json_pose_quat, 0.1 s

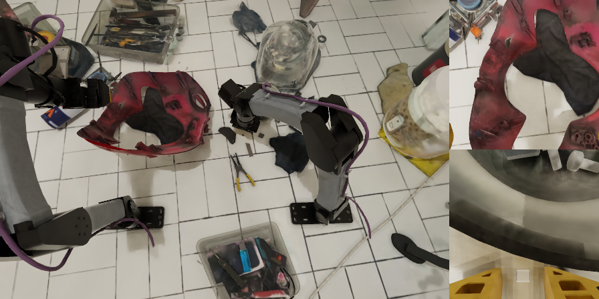R 320 -74 13, 16 -8 -98, -39 -92 1, 23. L 272 350 303, 48 -1 -88, 0 -100 1, 93. Camera -44 19 769, 34 -2 -94, -3 -100 1
{"right": {"position": [0.320, -0.074, 0.013], "rotation": [0.023, 0.975, -0.200, 0.089], "gripper": 0.023}, "left": {"position": [0.272, 0.350, 0.303], "rotation": [0.006, 0.969, 0.001, 0.247], "gripper": 0.093}}

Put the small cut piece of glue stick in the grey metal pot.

{"right": {"position": [0.319, -0.073, 0.007], "rotation": [0.028, 0.974, -0.206, 0.086], "gripper": 0.021}}
